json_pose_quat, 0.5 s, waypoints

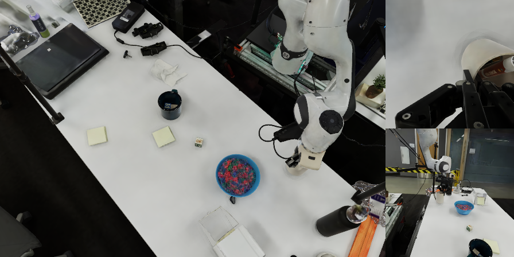R 442 308 106, 0 0 -100, -94 33 0, 6. Camera 1008 279 1188, -35 -30 -89, -66 75 0
{"arm": {"position": [0.442, 0.308, 0.106], "rotation": [0.001, -0.579, 0.816, -0.002], "gripper": 0.006}}

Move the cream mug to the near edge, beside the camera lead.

{"arm": {"position": [0.443, 0.311, 0.090], "rotation": [-0.001, -0.578, 0.816, 0.003], "gripper": 0.000}}
